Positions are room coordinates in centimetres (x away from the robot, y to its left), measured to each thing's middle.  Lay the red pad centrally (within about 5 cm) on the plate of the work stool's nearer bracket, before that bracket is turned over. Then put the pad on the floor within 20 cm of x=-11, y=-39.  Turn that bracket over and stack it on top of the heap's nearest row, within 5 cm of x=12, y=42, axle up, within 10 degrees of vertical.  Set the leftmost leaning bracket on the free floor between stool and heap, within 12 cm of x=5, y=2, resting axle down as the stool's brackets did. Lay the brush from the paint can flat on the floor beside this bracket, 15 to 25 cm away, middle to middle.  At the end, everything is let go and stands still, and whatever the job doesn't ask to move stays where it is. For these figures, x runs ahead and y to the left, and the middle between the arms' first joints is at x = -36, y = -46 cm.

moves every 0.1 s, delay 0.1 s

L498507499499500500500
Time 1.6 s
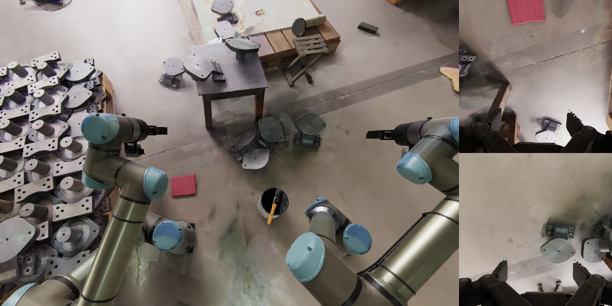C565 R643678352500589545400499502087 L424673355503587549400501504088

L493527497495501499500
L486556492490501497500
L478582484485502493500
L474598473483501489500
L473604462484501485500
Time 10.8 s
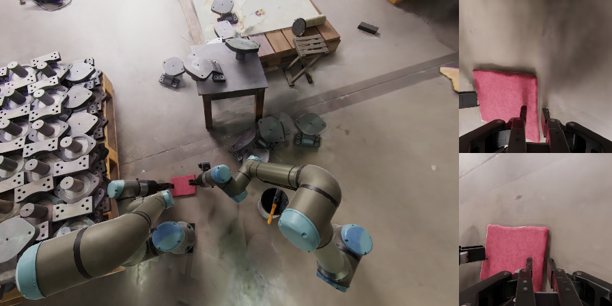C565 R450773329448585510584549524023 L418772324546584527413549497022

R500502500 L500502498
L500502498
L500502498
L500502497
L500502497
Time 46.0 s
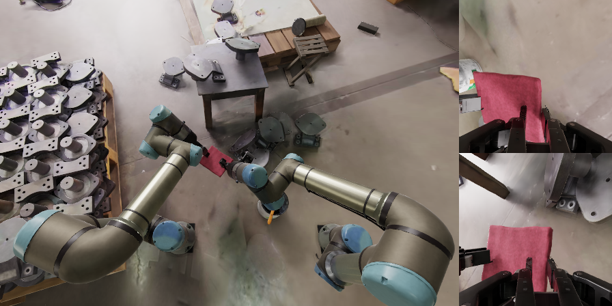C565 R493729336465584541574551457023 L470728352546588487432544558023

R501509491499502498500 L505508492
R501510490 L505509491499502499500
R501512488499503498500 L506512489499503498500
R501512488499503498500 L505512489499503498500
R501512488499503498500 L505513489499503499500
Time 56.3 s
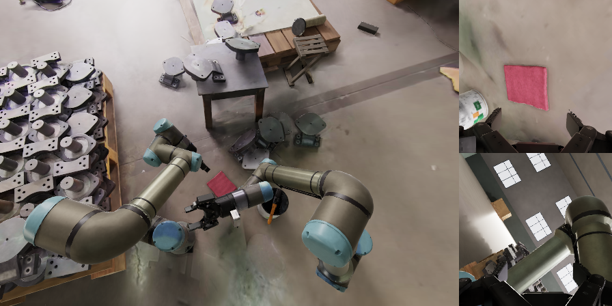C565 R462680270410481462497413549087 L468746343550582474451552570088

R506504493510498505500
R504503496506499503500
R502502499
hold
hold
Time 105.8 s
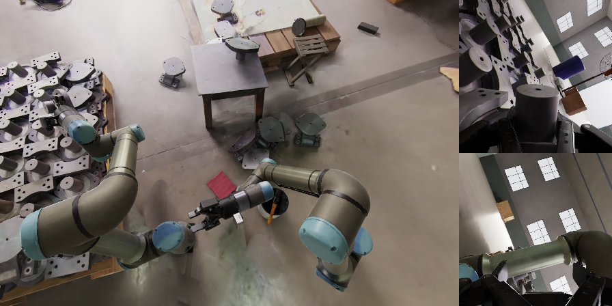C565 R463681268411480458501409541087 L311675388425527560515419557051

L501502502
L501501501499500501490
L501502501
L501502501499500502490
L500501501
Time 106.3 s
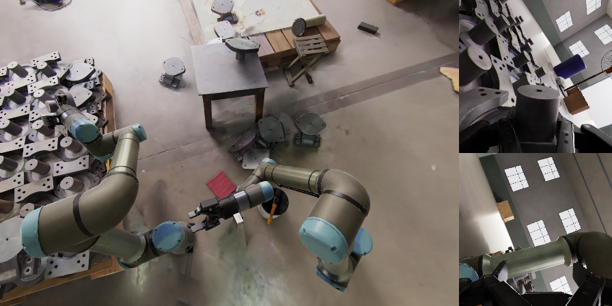C565 R463681268411480458501409541087 L312676389424527559517421558051

L500501501499500502490
L500501501
L500501501499500501490
L501501501499499501490
L501501502
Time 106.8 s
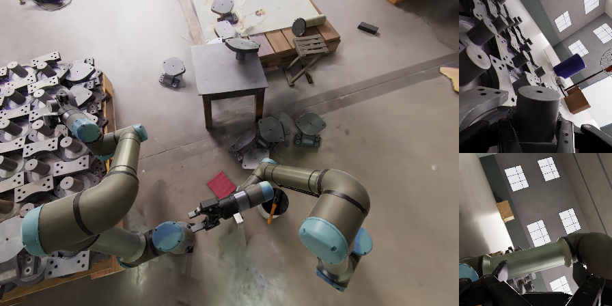C565 R463681268411480458501409541087 L313677390424527559518422560051

L501501501499499501490
L500501501500500501490
L501502502499500502490
L501502502
L501502501
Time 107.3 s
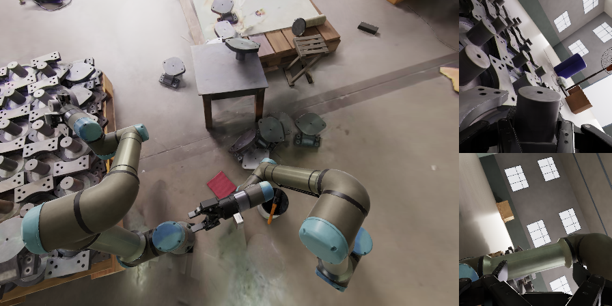C565 R463681268411480458501409541087 L313677390423527558520424562051

hold
hold
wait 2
L500502501498500502490
L502503503497500503490
L504506504495500506490
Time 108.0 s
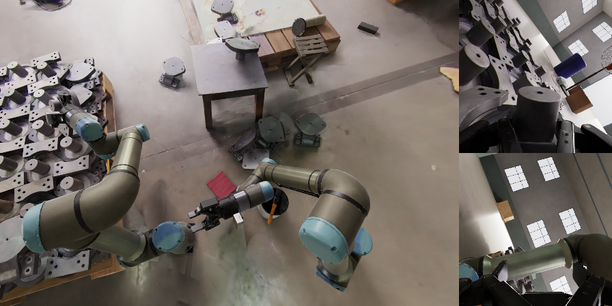C565 R463681268411480458501409541087 L314678391423527558521426563051

L505507505494500507490
L506510506492500509490
L506511507490500510490
L504508504494500507490
L504509504493500507490
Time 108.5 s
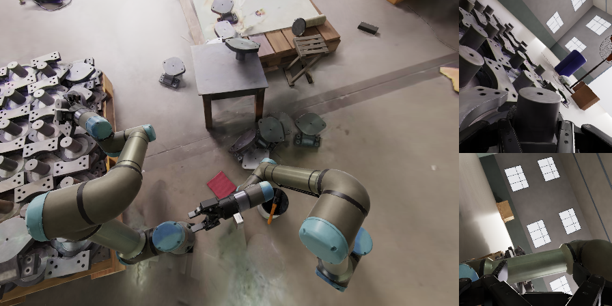C565 R463681268411480458501409541087 L317682394420524555531438572052

L500500500500500500490
L500500500500500500490
L496493496502500498490
L496495496500499501460
L496496496501499500460
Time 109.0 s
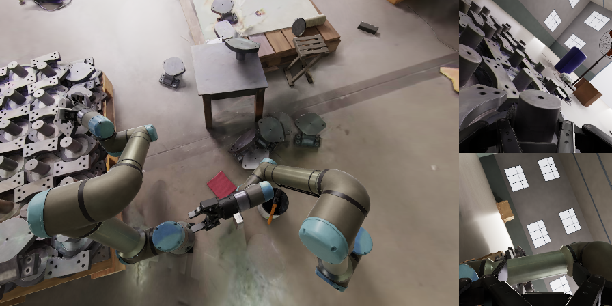C565 R463681268411480458501409541087 L317683394421525555532439573053

L496493496501499500460
L494489494
L492486492
L491484492
L491483492
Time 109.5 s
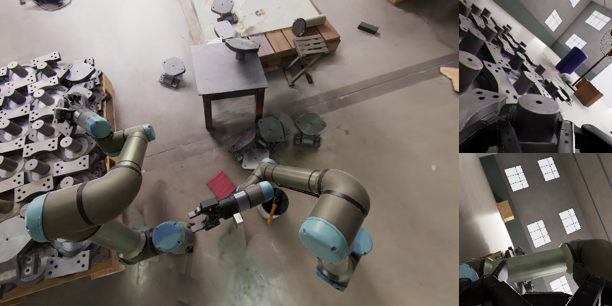C565 R463681268411480458501409541087 L316682394421526555531440573054

L490482490502499501460
L489481492502498500460
L484472487503498501460
L486479489501498501460
L499506500499500500462
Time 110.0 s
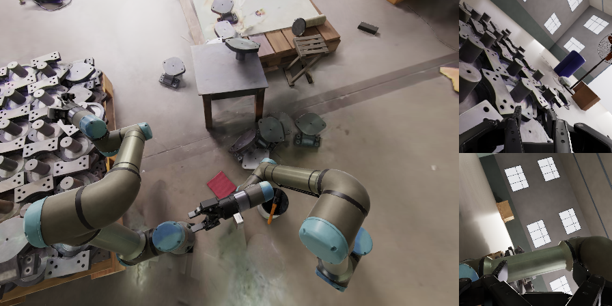C565 R463681268411480458501409541087 L314676391420523555532438572030

L499506500499500499471
L499505500499500499479
L499506500499500500490
L501510501496500503500
L503514503493500506500
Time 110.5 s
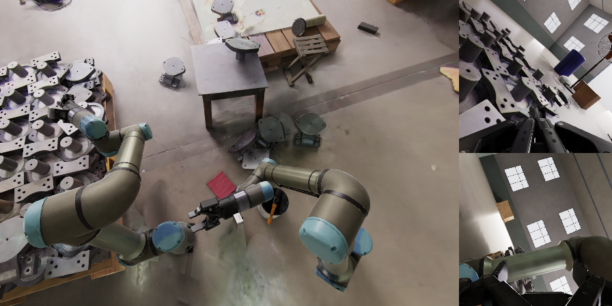C565 R463681268411480458501409541087 L313676391420523555532439572000

L505514505492500505500
L505513505493500506500
L505512504493500506500
L504512504493500506500
L503511503494500505500
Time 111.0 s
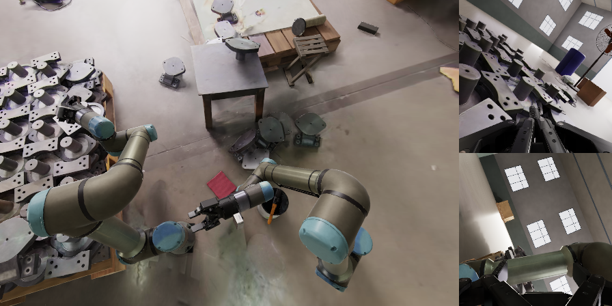C565 R463681268411480458501409541087 L315681393418521552537451579000

L503511504494500505500
L504512504493501506500
L503509503495501504500
L502509502496501504500
L502509502496500504500
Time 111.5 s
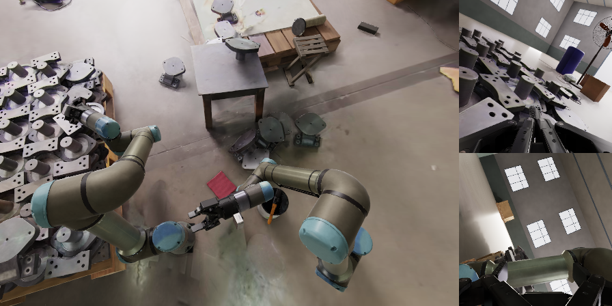C565 R463681268411480458501409541087 L316683394416519552541459582000

L503510503495500505500
L503509502495500504500
L502507502497500502500
L502507502497500502500
L502507502497500503500
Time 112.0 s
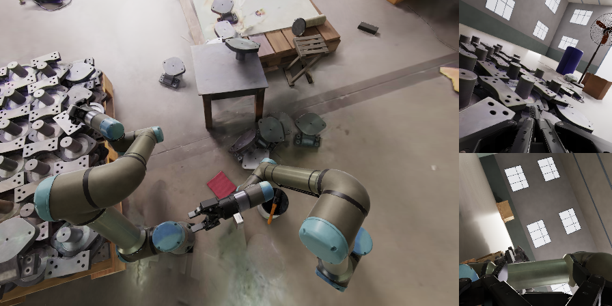C565 R463681268411480458501409541087 L317686394415517550543466584000

L502507502496500504500
L501507502496500503500
L501507502496500502500
L502508502496500502500
L502508502497501502500
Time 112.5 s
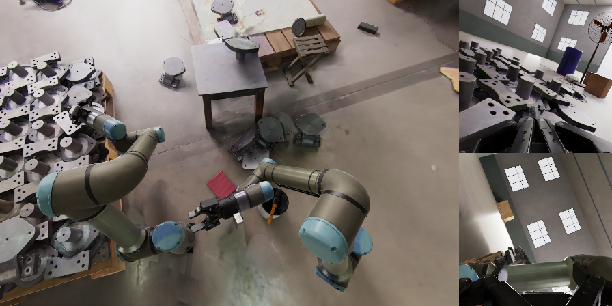C565 R463681268411480458501409541087 L318686395414514549544472585001

L502509503497501502500
L502510504496501501500
L502511504495500501500
L502512504495500501500
L503513504495501501500
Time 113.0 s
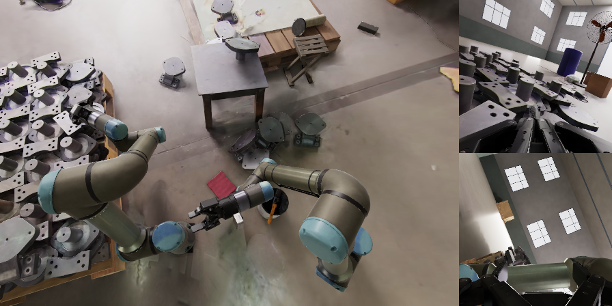C565 R463681268411480458501409541087 L318686395414513549545476586001

L503514504495501501500
L503515505495501502500
L504516504495501502500
L503516505496501501500
L505517502497501500500
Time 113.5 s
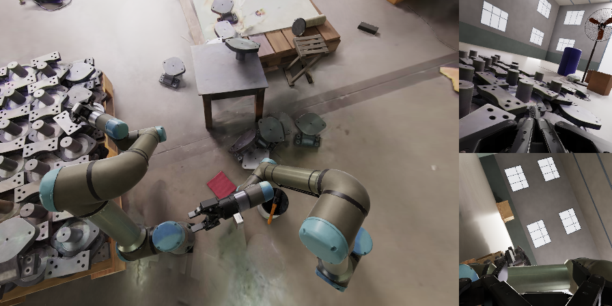C565 R463681268411480458501409541087 L318686395413511548546480587001

L500500500500500500500
hold
L499498501
hold
hold
